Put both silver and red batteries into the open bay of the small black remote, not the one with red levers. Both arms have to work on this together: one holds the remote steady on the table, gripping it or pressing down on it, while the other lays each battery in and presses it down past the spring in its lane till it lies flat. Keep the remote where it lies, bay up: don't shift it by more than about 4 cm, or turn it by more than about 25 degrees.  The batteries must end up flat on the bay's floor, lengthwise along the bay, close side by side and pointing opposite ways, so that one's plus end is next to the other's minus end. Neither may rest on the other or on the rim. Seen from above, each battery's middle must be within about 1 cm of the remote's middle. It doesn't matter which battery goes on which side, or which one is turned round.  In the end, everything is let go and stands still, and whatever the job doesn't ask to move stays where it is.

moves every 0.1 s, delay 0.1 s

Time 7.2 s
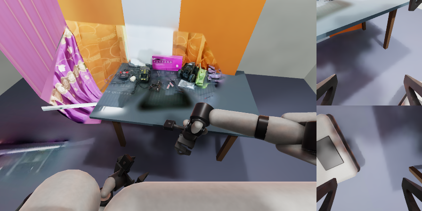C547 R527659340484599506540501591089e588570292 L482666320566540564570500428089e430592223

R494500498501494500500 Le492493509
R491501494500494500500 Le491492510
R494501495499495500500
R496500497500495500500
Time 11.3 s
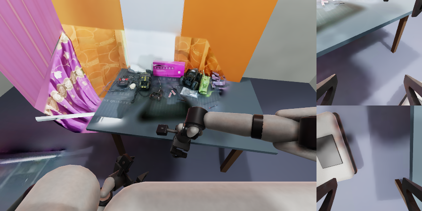C547 R521660338482598505526500597089e586568294 L482666321565540564570500429089e427590227

B519503500
B519503500
B519503500
B519503500
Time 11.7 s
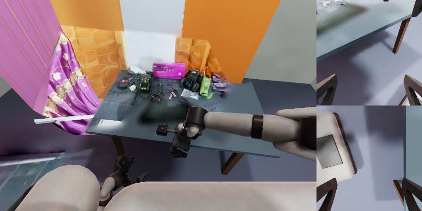C547 R521660338482598505526500597089e586568294 L482666321565540564570500429089e427590227

B519502500
B519502500
B519502500
B519503500
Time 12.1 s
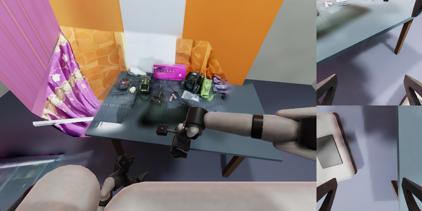C547 R521660338482598505526500597089e586568294 L482666321565540564570500429089e427590227

B519503500
B519503500
B519503500
B519503500
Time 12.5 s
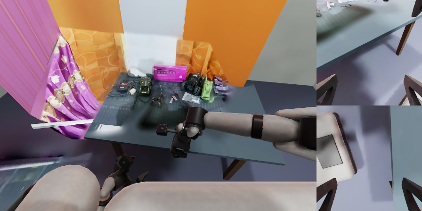C547 R521660338482598505526500597089e586568294 L482666321565540564570500429089e427590227

B518503500
B518503500
B518502500
B519502500
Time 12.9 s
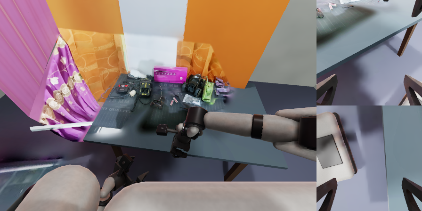C547 R521660338482598505526500597089e586568294 L482666321565540564570500429089e427590227

B519502500
B519503500
B519503500
B519503500
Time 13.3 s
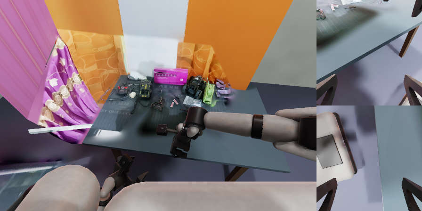C547 R521660338482598505526500597089e586568294 L482666321565540564570500429089e427590227

B519503500
B519503500
B519503500
B519503500
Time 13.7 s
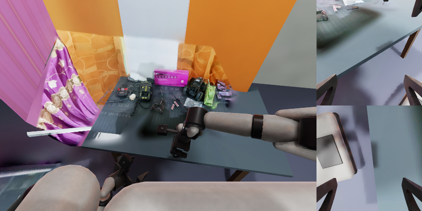C547 R521660338482598505526500597089e586568294 L482666321565540564570500429089e427590227

B519502500
B519502500
B519502500
B519503500
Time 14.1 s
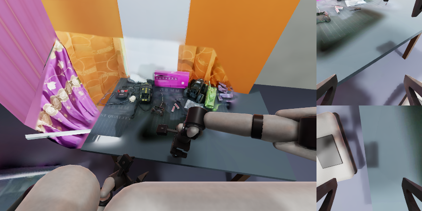C547 R521660338482598505526500597089e586568294 L482666321565540564570500429089e427590227

B519503500
B519503500
B519503500
B519503500
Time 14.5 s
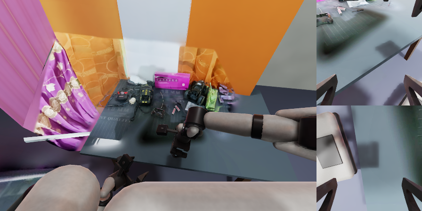C547 R521660338482598505526500597089e586568294 L482666321565540564570500429089e427590227

B519503500
B518503500
B518502500
B518502500
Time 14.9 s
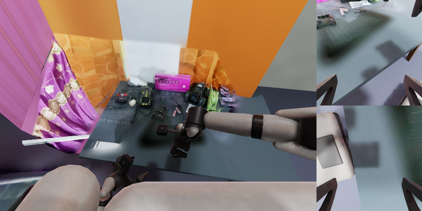C547 R521660338482598505526500597089e586568294 L482666321565540564570500429089e427590227

B519502500
B519503500
B519503500
B519503500
